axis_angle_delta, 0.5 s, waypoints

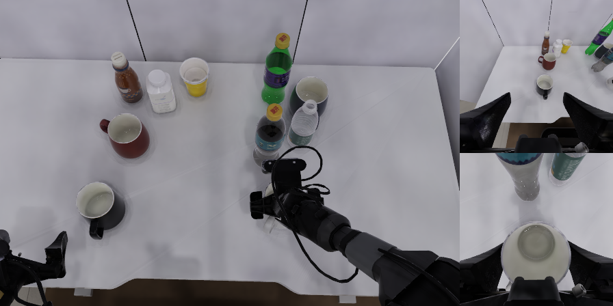R 288 -132 82, 36 1 -93, 9 -100 3, 90. L 153 306 253, 76 1 -65, 2 -100 0, 99. Camera 17 -29 947, 40 1 -92, 4 -100 0

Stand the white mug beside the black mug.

right position: 0.6 0.6 1.4; rotation: 0.79 -0.61 -0.06 1.9; gripper: 5.0
left position: 0.0 0.0 0.0; rotation: -0.65 -0.39 -0.65 0.1; gripper: 10.0
